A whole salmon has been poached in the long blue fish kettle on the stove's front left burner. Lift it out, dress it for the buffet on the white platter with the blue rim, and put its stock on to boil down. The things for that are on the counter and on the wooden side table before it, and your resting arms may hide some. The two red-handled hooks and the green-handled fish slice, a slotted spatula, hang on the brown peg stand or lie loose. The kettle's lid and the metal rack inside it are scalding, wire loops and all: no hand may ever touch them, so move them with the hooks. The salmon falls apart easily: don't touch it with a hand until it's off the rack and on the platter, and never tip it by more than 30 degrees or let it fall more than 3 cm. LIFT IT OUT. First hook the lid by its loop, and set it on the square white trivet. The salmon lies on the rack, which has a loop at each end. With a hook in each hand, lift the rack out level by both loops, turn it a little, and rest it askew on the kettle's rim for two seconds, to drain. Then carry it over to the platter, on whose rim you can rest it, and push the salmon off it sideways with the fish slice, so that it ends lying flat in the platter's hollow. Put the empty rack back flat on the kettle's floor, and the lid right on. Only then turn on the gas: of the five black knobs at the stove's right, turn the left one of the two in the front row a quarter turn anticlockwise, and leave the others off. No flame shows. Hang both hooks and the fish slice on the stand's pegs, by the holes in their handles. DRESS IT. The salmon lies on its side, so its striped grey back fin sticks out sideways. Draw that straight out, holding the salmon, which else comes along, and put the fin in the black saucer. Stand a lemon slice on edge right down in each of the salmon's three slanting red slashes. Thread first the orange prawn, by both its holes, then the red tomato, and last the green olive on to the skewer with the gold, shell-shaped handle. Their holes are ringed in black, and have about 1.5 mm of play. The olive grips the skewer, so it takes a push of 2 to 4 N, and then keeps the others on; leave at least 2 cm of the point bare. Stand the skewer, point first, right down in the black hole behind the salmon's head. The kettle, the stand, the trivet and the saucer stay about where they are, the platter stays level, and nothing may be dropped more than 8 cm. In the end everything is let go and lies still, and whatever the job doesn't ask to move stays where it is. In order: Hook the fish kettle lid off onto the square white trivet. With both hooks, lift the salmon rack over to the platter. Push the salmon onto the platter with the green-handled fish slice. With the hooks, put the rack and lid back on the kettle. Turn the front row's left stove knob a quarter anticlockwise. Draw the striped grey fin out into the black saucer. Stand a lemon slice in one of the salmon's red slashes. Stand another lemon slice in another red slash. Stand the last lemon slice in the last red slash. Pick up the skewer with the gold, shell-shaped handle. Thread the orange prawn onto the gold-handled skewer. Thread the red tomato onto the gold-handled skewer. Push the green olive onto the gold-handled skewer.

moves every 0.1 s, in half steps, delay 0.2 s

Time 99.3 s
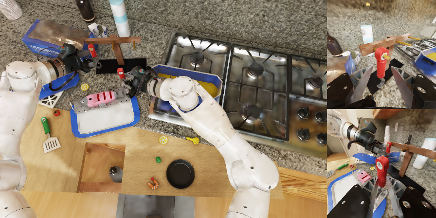C566 R454677360421540547551500586020e561656265 L423678390559544568577495437047e381647260

L487498487
L477496473
L464494458498496500500
L463496448494496500500
L476496459
L482504459490490501500
L473514447482480503500
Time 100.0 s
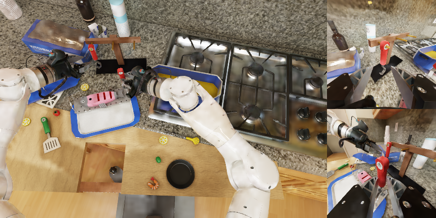C566 R454677360421540547551500586020e561656265 L414677382556546568579494439047e374647252

L478512453486484505500
L485510451484486503500
L475516443480480503500
L478508457486484503500
L484512457484486503500
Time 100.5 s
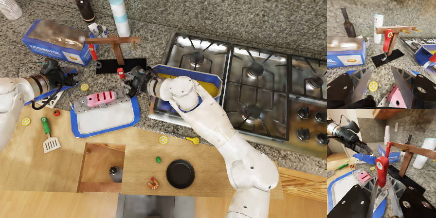C566 R454677360421540547551500586020e561656265 L406680370544557569588488455047e367645241

L471516447480478503500
L476510457486484505500
L482510455484486505500
L471514445480478503500
L474510459486484503500
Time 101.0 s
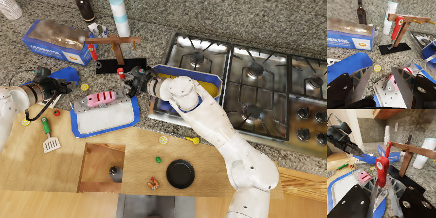C566 R454677360421540547551500586020e561656265 L399684358530569566595485472047e363642233

L478512459484484503500
L469516448480478503500
L476506461486484505500
L476506459486484505500
L469512448480478505500
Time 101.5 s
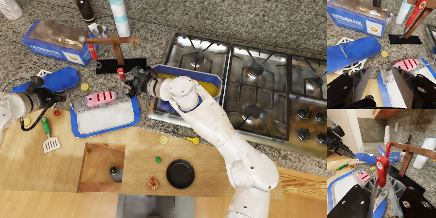C566 R454677360421540547551500586020e561656265 L391687346517580558599484493047e361640228

L474510459486484505500
L476510461486484503500
L465514448480476503500
L472508463486484503500
L474508463486484503500
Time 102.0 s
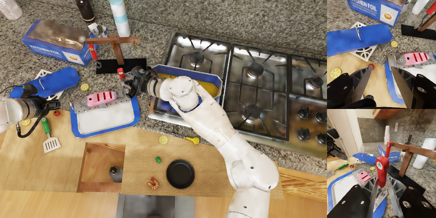C566 R454677360421540547551500586020e561656265 L384691334505588547598488513047e361638225

L467514450480476503500
L472508461486482505500
L476508467488486503500
L478508465486484503500
L476508469488484503500
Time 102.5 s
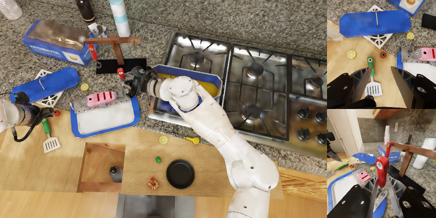C566 R454677360421540547551500586020e561656265 L377693323495594534595494530047e361637225

L485506477492488500500
L489504485494494500500
L491508490496496500500
L496512494498496500500
L496516492496496500500
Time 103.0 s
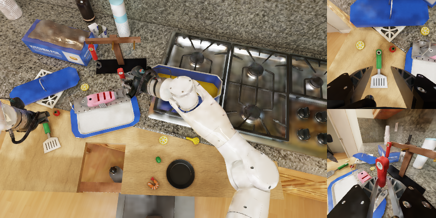C566 R454677360421540547551500586020e561656265 L372695317491596525592498539047e360637225

L496514492
L496514492496496500500
L496514492
L496512494498496500500
L498508496
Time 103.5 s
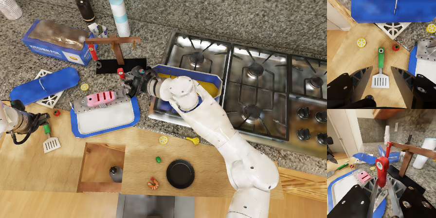C566 R454677360421540547551500586020e561656265 L371698315490597522591500542047e360637224

hold
hold
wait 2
L500516502500502500493
L498530504500502500493
L498538502498502498495
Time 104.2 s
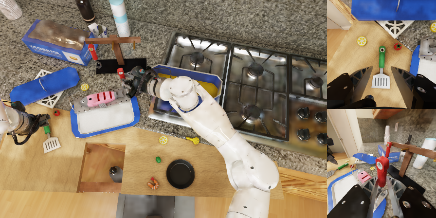C566 R454677360421540547551500586020e561656265 L371700315490597522590500543046e360637224

L496534500498502498500
L496530500
L498520500
L500516500500502500500
L500516502
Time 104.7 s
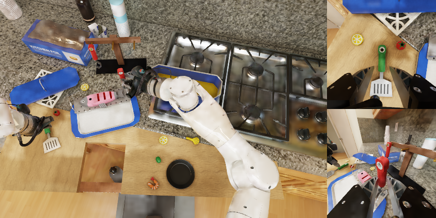C566 R454677360421540547551500586020e561656265 L370707315491597521591499542040e360638224

L500516498
L500512498
L500512500
L500514500
L500510500500500500469
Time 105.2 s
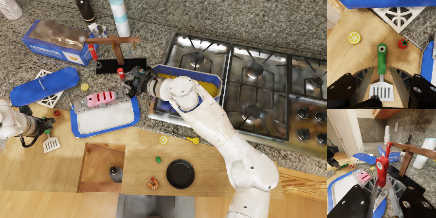C566 R454677360421540547551500586020e561656265 L370711315491597522591499541040e360638224

L500504500500500500469
L500500500500500500482
L500500500500500500490
L500500500500500500490
L500500500500500500490
